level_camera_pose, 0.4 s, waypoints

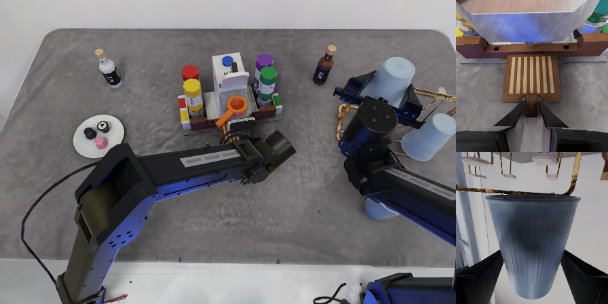R 331 483 410, 56 2 83, -83 6 56, 68. L 24 682 366, -14 73 67, 98 0 20, 14. Camera 726, -1 89 46, 100 1 0
R583621353556502583417506556068 L506671342486573567598500520014

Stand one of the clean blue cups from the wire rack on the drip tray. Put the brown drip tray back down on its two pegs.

R583621353556502583418506556027 L506675342488573567598500519000
